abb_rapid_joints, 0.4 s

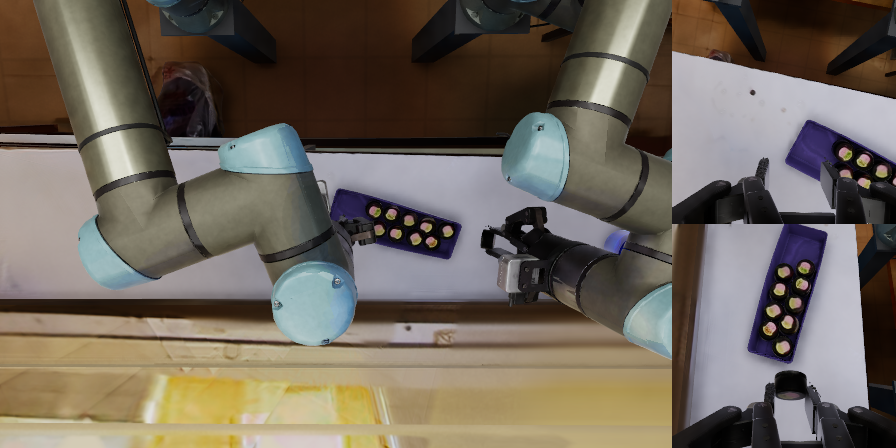R joints -110 -99 87 -84 -104 -109, -439 -233 108, 0 26 -97, 100 -1 0, 28. L joints 290 -88 72 -74 -90 11, -413 28 122, 0 -1 -100, 18 -98 1, 48. Camera -253 1 848, -21 1 -98, 0 -100 -1
T_ROB_R: MoveAbsJ [-110.4,-98.8,86.6,-83.5,-104.0,-109.4], vmax, fine, tool0;
T_ROB_R: g_MoveTo 28.4;
T_ROB_L: MoveAbsJ [290.3,-88.3,71.9,-74.0,-90.3,10.9], vmax, fine, tool0;
T_ROB_L: g_MoveTo 47.9;

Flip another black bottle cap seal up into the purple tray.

T_ROB_R: MoveAbsJ [-110.4,-98.8,86.6,-83.6,-104.0,-109.4], vmax, fine, tool0;
T_ROB_R: g_MoveTo 0.3;
T_ROB_L: MoveAbsJ [279.9,-89.4,75.3,-76.3,-90.3,0.4], vmax, fine, tool0;
T_ROB_L: g_MoveTo 48.4;
